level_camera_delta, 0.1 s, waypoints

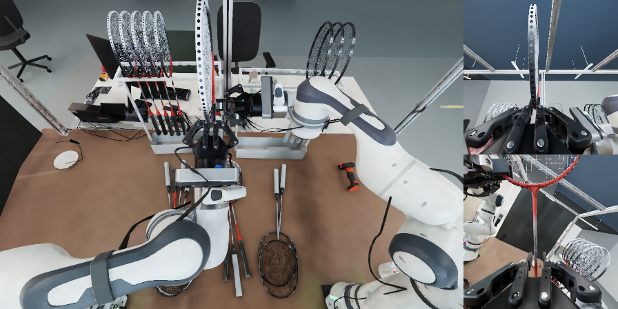R -40 446 513, -100 2 -2, -3 -56 83, 29. L -39 330 364, -1 -55 83, 100 -1 0, 10. Camera 1116, 2 81 58, 100 -3 0

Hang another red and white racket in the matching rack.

R550510500500500500506 L490450520501501500490
